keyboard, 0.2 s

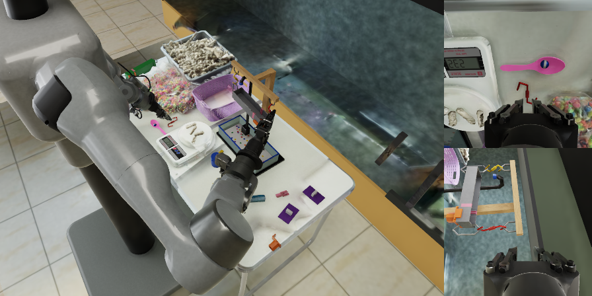R 157 682 688, 47 -6 88, 4 -100 -8, 33. L -244 1022 1015, 40 86 30, -60 0 80, 18. Camera 1059, 0 77 63, 100 0 0

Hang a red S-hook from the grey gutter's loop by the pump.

R> x1 L> d6 f15 w5 x1
